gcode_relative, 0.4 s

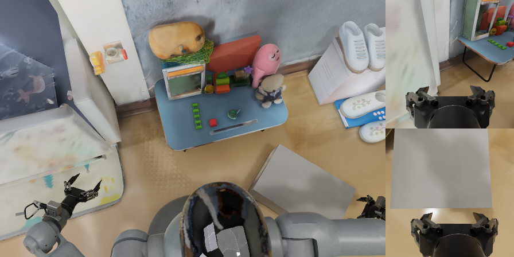R 64 -675 211, 14 17 -98, 77 -64 0, 96. L 296 455 390, 74 -30 -60, -38 -93 0, 97. Camera 50 41 1545, 34 -2 -94, -10 -99 -1

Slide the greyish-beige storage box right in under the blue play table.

T1 G91 G1 X1.0 Y-0.6 Z-18.8 A0.0 B-0.1 C0.1 S96.6
